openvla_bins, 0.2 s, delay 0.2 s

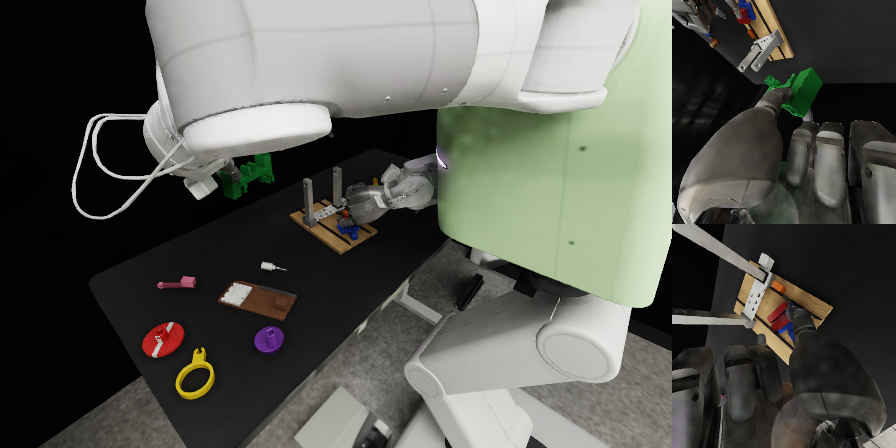R 47 -35 881, -31 -5 95, 93 -22 29, 55, tips -53 -65 200, -50 -131 201, -24 -79 96, -4 -83 91, 16 -88 80. L -244 -106 703, 26 46 85, -87 -28 41, 30, tips -44 75 197, -44 115 197, -25 76 99, -5 79 94, 14 82 85. Camera 564, 0 -82 -57

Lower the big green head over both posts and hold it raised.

128 128 128 128 128 128 155 128 128 128 128 128 128 128 128 128 128 128 128 128 128 128 178 101 176 129 151 144 0 128 128 128 128 128 128 128 128 128 128 128 128 128 128 128
